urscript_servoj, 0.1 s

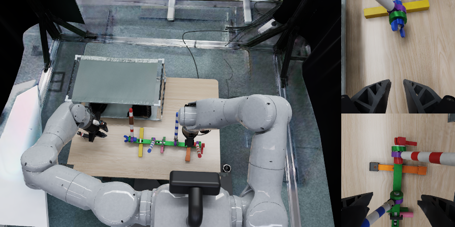R joints 28 -88 -53 -104 -82 -37 -15, 336 -9 168, 0 -1 -100, -100 1 0, 64. L joints 6 -19 31 -73 -22 -18 -57, 356 403 95, -2 -35 -94, -99 10 -2, 16. Camera -23 53 1304, 38 2 -92, 5 -100 0
servoj([0.4906, -1.5390, -0.9313, -1.8089, -1.4390, -0.6380, -0.2566]) # right
rq_move(48) # right
servoj([0.0982, -0.3291, 0.5338, -1.2690, -0.3869, -0.3097, -0.9873]) # left
rq_move(202) # left

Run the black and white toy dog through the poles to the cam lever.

rq_move(43) # right
servoj([0.0477, -0.2867, 0.5500, -1.3629, -0.2288, -0.1943, -0.9684]) # left
rq_move(161) # left
